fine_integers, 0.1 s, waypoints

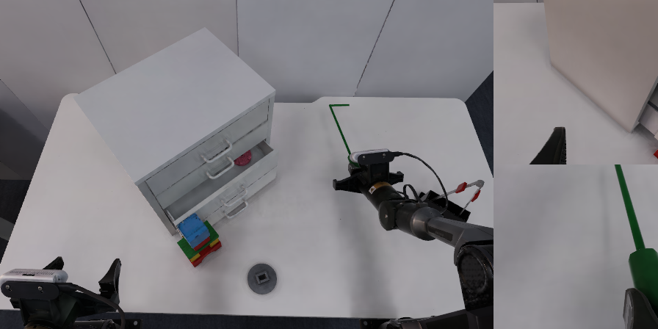R 388 -276 139, 79 8 -61, 12 -99 2, 19. L 113 295 293, 86 -4 -51, -4 -100 1, 99. Camera -11 6 892, 48 0 -88, -1 -100 -1
38819,-27615,13904,-27770,-1763,-13753,1890,11292,29455,29300,27043,-466,15362,9920

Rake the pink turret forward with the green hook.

43314,-29205,10570,-27406,-905,-14901,0,11302,29436,29316,27031,-459,15357,9920
